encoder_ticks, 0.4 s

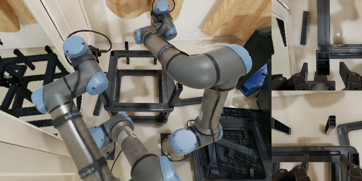R joints -68 -111 -90 -51 84 21, 703 -106 453, 33 2 -94, 0 -100 -2, 54. L joints -57 -44 -120 -96 86 33, 259 213 571, 17 3 -98, 0 -100 -3, 55. Camera -145 -7 1245, 47 3 -88, 2 -100 -2
1278,787,1024,1471,3001,2282,54,1404,1547,685,950,3031,2418,55

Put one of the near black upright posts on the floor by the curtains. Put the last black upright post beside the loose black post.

1358,1074,899,1268,2996,2360,54,1404,1547,685,950,3031,2418,54
